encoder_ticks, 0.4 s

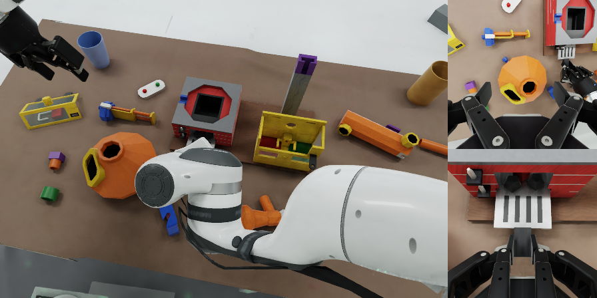R joints 27 30 33 -105 -62 132 97, 451 136 41, 53 0 -85, 0 -100 0, 25. L joints -1 -21 2 -120 -14 105 10, 478 391 299, 12 -23 -97, -6 -97 23, 88. Camera 140 4 763, 45 8 -89, 19 -98 1
2352,2385,2420,857,1346,3550,3157,25,2035,1812,2069,681,1889,3247,2159,88

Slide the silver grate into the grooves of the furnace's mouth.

2350,2388,2418,862,1349,3549,3152,0,2035,1812,2069,681,1889,3247,2159,88
